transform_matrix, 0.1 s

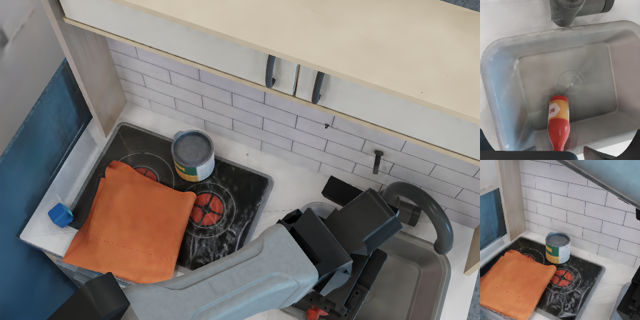R 327 -236 31, 26 -18 -95, -19 -97 13, 58. Camera 116 -203 845, 40 17 -90, 38 -92 0
matrix: 0.948 -0.185 0.259 0.327 -0.142 -0.974 -0.176 -0.236 0.285 0.130 -0.950 0.031; gripper: 0.058

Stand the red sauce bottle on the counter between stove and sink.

matrix: 0.946 -0.190 0.263 0.330 -0.148 -0.974 -0.173 -0.236 0.289 0.125 -0.949 0.025; gripper: 0.059
